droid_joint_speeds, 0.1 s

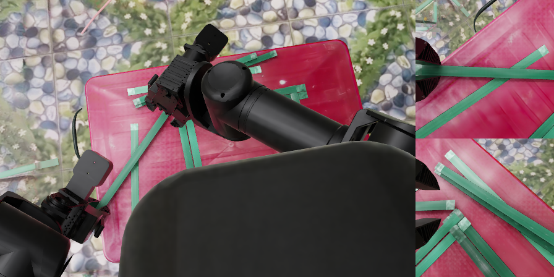R joints -30 -1 52 -57 -117 4 -60, 408 46 38, 7 21 -97, -72 -67 -20, 39. L joints 10 39 -31 -114 7 65 -15, 249 215 23, 17 -17 -97, -72 -70 -1, 14. Camera 97 29 1030, 23 -5 -97, -22 -98 0

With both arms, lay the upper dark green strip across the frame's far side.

[-0.01, 0.00, -0.01, 0.03, -0.01, 0.02, 0.03, 0.58, 0.00, 0.00, 0.00, -0.01, -0.01, -0.01, 0.00, 1.00]
